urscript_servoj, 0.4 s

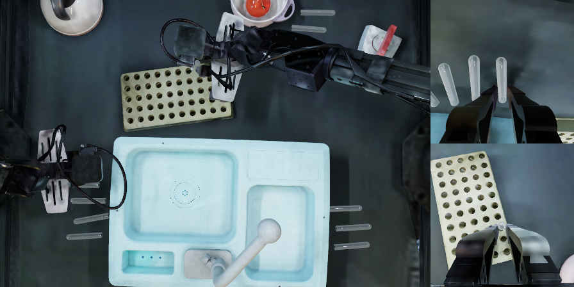R joints -25 22 11 23 24 -35, 187 33 59, 8 55 -83, 99 -13 1, 9. L joints -11 -17 72 21 17 -37, -17 263 14, 4 -33 -94, 99 12 0, 9. Camera 3 1 875, 4 0 -100, 1 -100 0
servoj([-0.4362, 0.3913, 0.1989, 0.3976, 0.4227, -0.6121]) # right
rq_move(217) # right
servoj([-0.1843, -0.3010, 1.2634, 0.3652, 0.2913, -0.6515]) # left
rq_move(219) # left

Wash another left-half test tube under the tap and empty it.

rq_move(255) # right
servoj([-0.1978, -0.2838, 1.2695, 0.3831, 0.2942, -0.6629]) # left
rq_move(255) # left
